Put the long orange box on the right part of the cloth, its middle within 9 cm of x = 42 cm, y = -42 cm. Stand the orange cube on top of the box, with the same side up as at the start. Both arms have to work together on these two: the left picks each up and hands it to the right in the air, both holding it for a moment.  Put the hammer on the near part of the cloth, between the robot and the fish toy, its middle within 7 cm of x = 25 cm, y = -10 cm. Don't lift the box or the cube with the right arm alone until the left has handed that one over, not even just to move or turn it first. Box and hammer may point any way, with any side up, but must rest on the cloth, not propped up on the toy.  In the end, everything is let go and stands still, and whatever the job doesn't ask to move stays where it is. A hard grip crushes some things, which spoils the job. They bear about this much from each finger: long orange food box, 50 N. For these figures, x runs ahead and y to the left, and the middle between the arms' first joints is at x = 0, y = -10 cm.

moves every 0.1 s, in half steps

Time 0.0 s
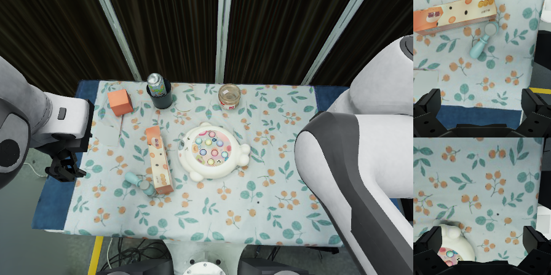C566 R560633295500600499498499400085e558548177 L430630296501600502504502400085e434548176

L508512509500510500493
L513522518500518500493
L526542536500534500495
L535562549498546500500
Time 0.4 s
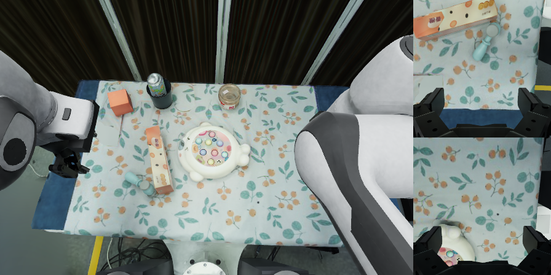C566 R560633295500600499498499400085e558548177 L432632299501600503495503400078e433547179

L540576556496554501500
L542582558496556501500
L541584560496558501500
L537580561496558503500
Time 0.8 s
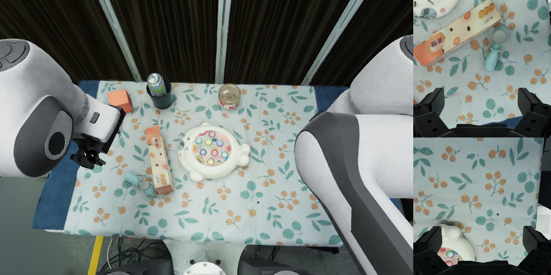C566 R560633295500600499498499400085e558548177 L439642306501600503468503405078e431543191

L535576563496558503500
L535574565496560503500
L536572569496560503500
L536574571496560503500
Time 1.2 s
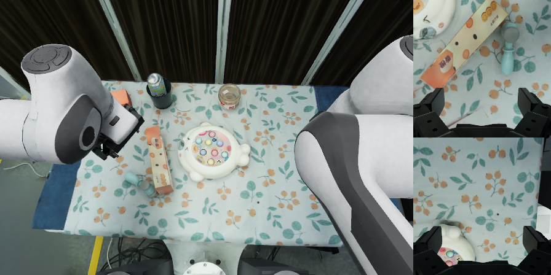C566 R560633295500600499498499400085e558548177 L445652314501600502442502419078e431540205

L536576571496558503500
L536576571498558502500
L536578569498558502500
L534576567498558502500
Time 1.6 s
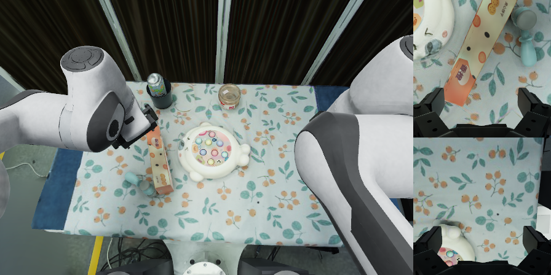C566 R560633295500600499498499400085e558548177 L451662322501600501421502439078e434540220

L525558553498542502500
L520556545498538502500
L515552538498536500500
L512550533498536500500
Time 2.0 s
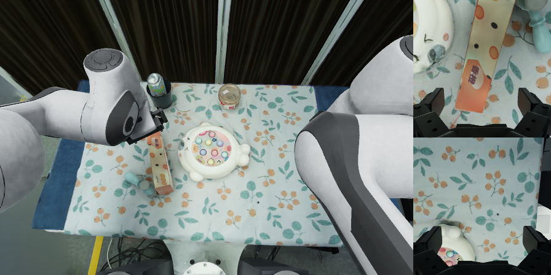C566 R560633295500600499498499400085e558548177 L454670327500600500411500455078e436541230

L509542527498528500500
L508538521500522500500
L507534517500520500500
L507532515500518500500
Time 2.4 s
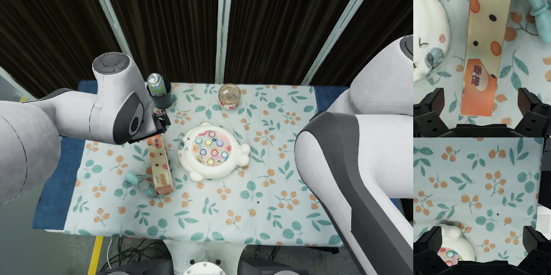C566 R560633295500600499498499400085e558548177 L455674329500600500406500465078e438543235

L506530513500518500500
L506530513500516500500
L504524512500514500500
L504524512500512500500
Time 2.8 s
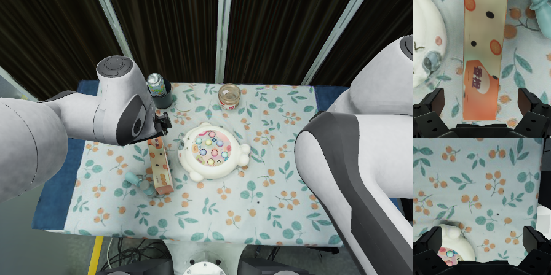C566 R560633295500600499498499400085e558548177 L455677330499600500404499471078e438544238

L504524512500512500500
L504520512502510500500
L504516510502508500500
L504512510
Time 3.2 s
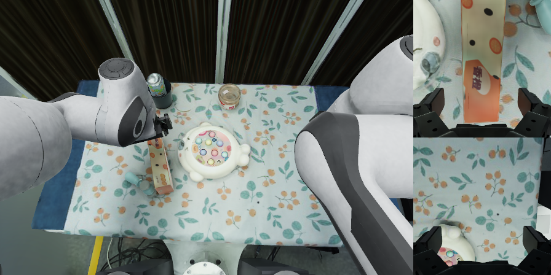C566 R560633295500600499498499400085e558548177 L455679330499600500403499474078e439544239

L503510508
L503508508
L503508506
L503508506
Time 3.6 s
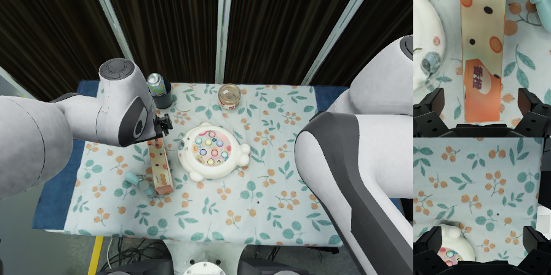C566 R560633295500600499498499400085e558548177 L456680330499600500403500475078e439544240

L503506504
L503504504
hold
hold
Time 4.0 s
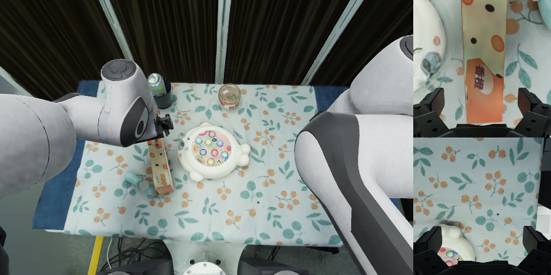C566 R560633295500600499498499400085e558548177 L456680331499600500403499476078e439545241

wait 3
L495506497
L493514493
L493536493
L493550493
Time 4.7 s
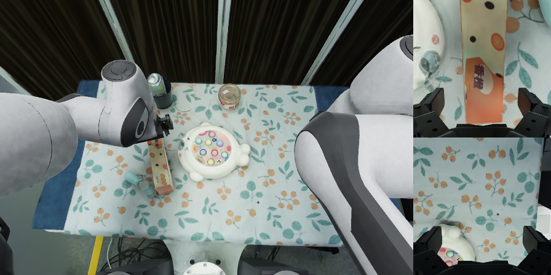C566 R560633295500600499498499400085e558548177 L456682331499600501403499476078e439545242

L494550491
L496550490
L497542492
L497534492
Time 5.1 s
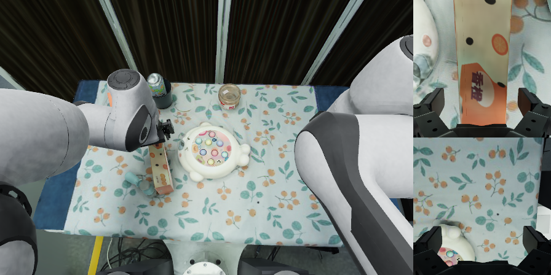C566 R560633295500600499498499400085e558548177 L455689331499600500403499476078e441547247

L499528492
L499524492
L499518492
L499518492
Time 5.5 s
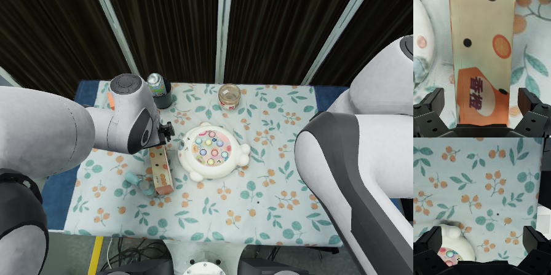C566 R560633295500600499498499400085e558548177 L455693331499600500403499476078e441549250

L498518490
L498518488
L498514488
L498508488
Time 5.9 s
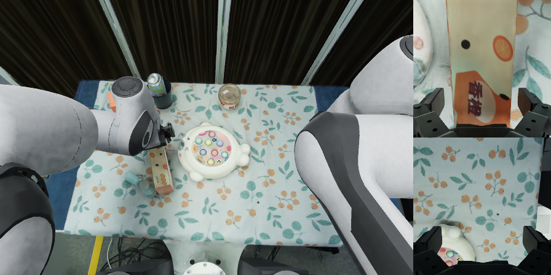C566 R560633295500600499498499400085e558548177 L455695331499600500403499476078e442550251

L498504488
L498502490
L498500490
L498500490
L498500490
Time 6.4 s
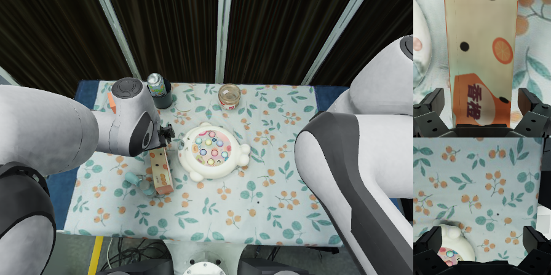C566 R560633295500600499498499400085e558548177 L455695330499600500403499476078e442550251

L499498492
L499496494
L500494498
L502494498
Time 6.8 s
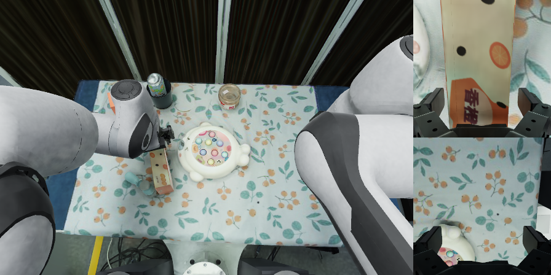C566 R560633295500600499498499400085e558548177 L455696330499600500403499476078e442550251

L502494498
L502496498
hold
hold
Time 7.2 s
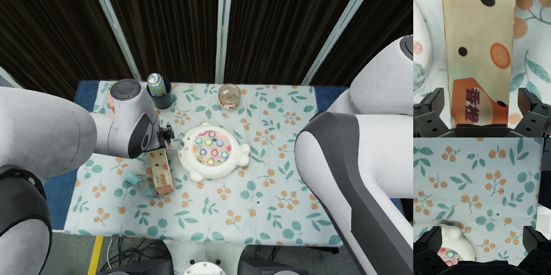C566 R560633295500600499498499400085e558548177 L455695329500600501403500476078e441549251

hold
hold
L500500500498500498460
L500500500498500498460
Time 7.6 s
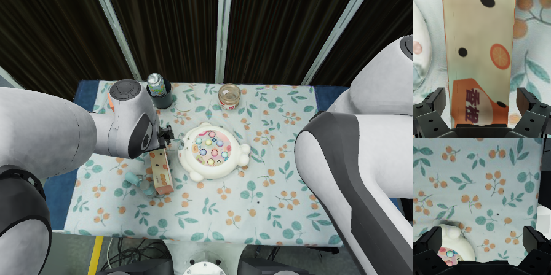C566 R560633295500600499498499400085e558548177 L455695329500600501403500476070e441549251

L500500500498500500460
L500500500498500500460
L500500500498500500460
L500502500498500500460
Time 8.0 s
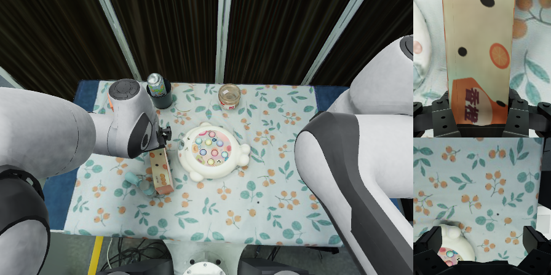C566 R560633295500600499498499400085e558548177 L455695329500600500403500476044e441549251

L500502500498500500460
L500502500498500500460
L500502500498500500460
hold
hold
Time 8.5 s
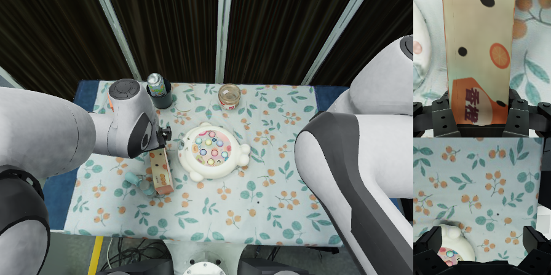C566 R560633295500600499498499400085e558548177 L455695329500600500403500476044e441549250

hold
hold
R478506512501500506500 L500474502
R453512524500500510500 L500446502
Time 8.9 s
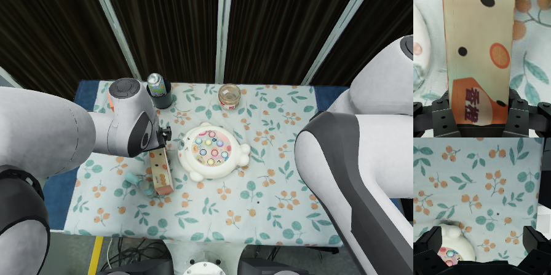C566 R559633296499600499498499400085e559548178 L455694329500600499403500476044e441549250

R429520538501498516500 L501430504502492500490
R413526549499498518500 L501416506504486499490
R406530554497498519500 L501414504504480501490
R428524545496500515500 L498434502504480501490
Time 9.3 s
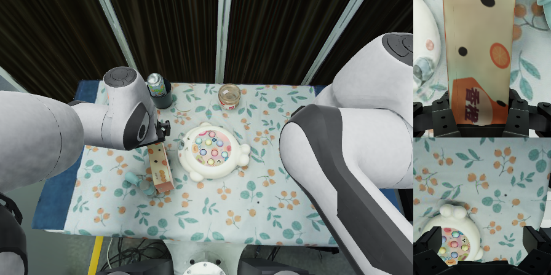C566 R548635300491600501500501400085e560546183 L455685329500600498404500472044e440546244

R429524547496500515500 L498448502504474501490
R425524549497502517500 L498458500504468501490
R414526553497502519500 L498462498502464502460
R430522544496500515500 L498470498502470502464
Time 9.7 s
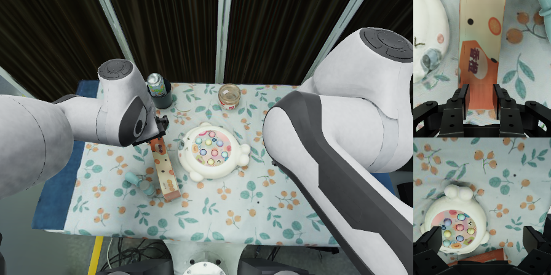C566 R538638306483599500500500400085e561543191 L456680329501600498408500460023e439544240

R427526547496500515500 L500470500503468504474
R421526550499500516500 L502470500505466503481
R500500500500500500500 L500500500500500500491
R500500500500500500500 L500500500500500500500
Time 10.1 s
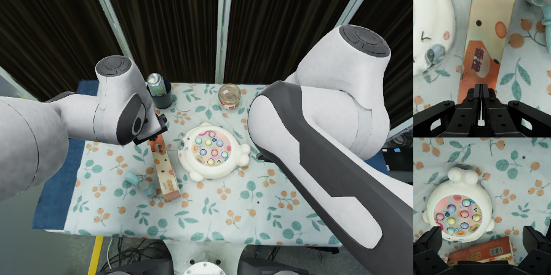C566 R531640310478598500500500400085e561541197 L456678329501600498412500452002e438544238

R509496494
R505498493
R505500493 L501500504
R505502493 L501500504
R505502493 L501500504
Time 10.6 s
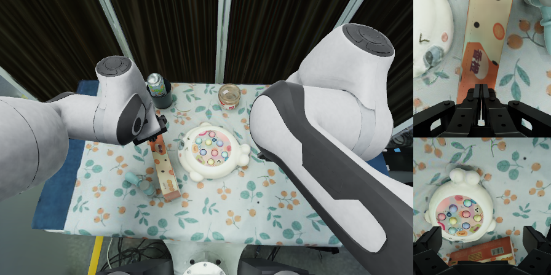C566 R532639310478598501500501400085e561542196 L456678329501600497412500453002e438544238

R505502493 L506504499502506500540
R505502493 L509508492504512501540
R505502493 L511508492504514501540
R505502493 L508510488504516501540
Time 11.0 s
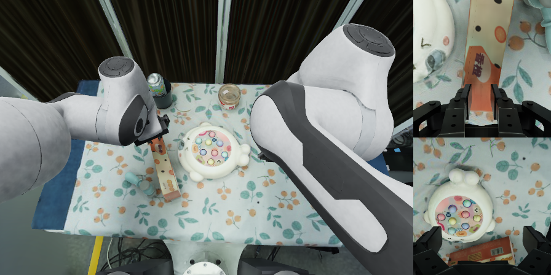C566 R532639310478598501500500400085e561542196 L457678328501600497410499456027e439544238

R503502495 L506512487506518501540
R504500497 L506512485508520501540
L504510485506518501538
L504508487507516503529
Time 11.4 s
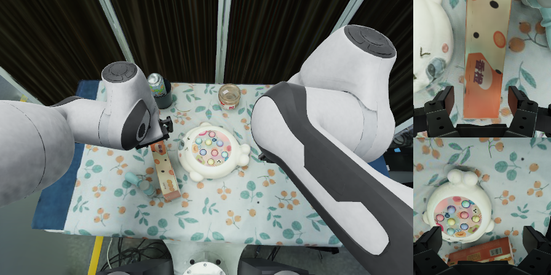C566 R532639309478598500500500400085e561542196 L458680326501600498407500462063e439544238

L504506489507514503520
L503502491507512503511
L501502492506510501500
L499500494506508501500
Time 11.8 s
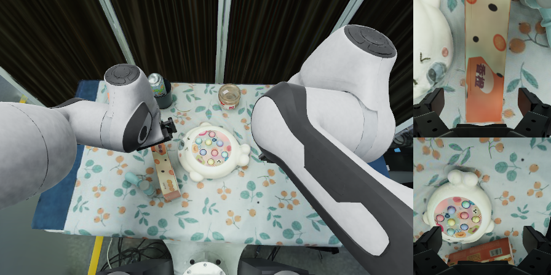C566 R533639309478598500500500400085e561542196 L459680326500600498406500465078e439544238

L497500494506506501500
L497498494506506501500
L497498494506504501500
L497498494504504501500
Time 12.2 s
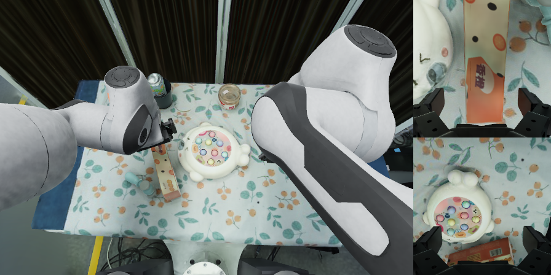C566 R533639309478598500500500400085e561542196 L459681326500600500406500467078e439544238

L497496494
L495496497
L496496499
L496498501
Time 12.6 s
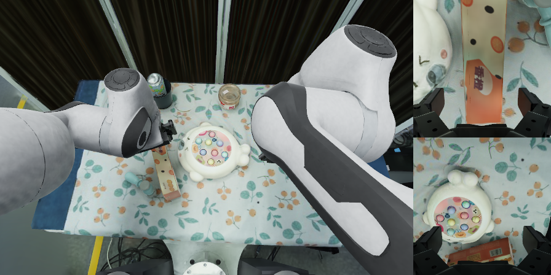C566 R533639309478598500500500400085e561542196 L459680325500600501405500468078e439543237

hold
hold
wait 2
L500520502
L500538500
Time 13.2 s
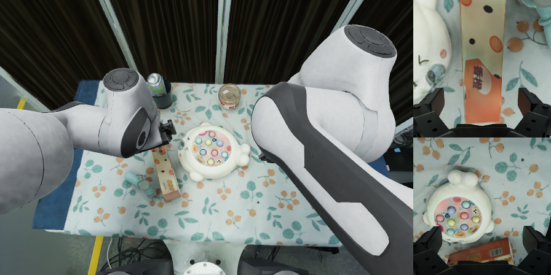C566 R533639309478598500500500400085e561542196 L459680325500600501405500468078e439543237

L500554502
L500562502
L501554504
L501548506
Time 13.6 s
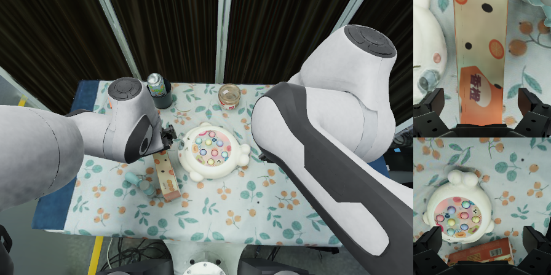C566 R533639309478598500500500400085e561542196 L458687324500600501405500468078e440545241

L501540508
L501536508
L501532508
L501528508
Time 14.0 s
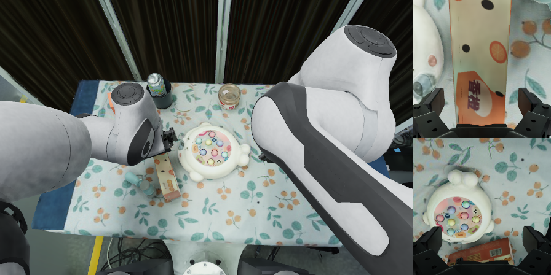C566 R533639309478598500500500400085e561542196 L458691324500600501405500468078e441546244

L501528506
L501526506
L501526504
L501522504
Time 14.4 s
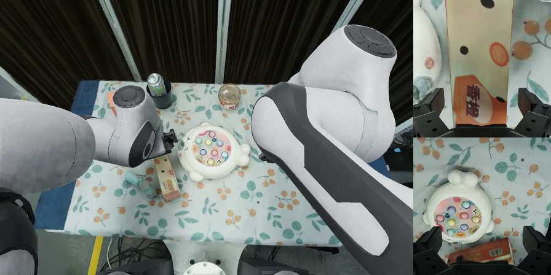C566 R533639309478598500500500400085e561542196 L458694324500600501405500468078e441547246

L501518504
L501514504
L501510506
L501508506
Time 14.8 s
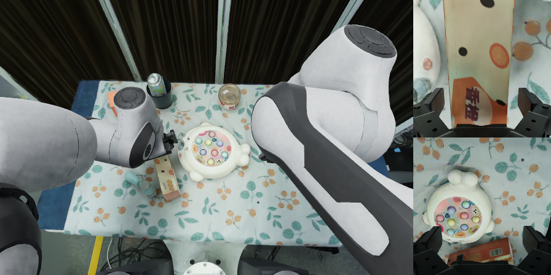C566 R533639309478598500500500400085e561542196 L458695324500600501405500468078e441548247

L501508506
L503506506
L503504506
L503502506
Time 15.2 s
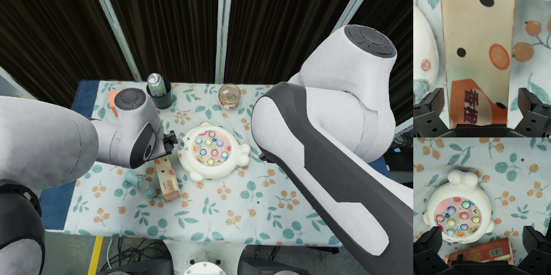C566 R533639309478598500500500400085e561542196 L458696324500600501405500468078e442548248

L503500506
L503498504
hold
hold
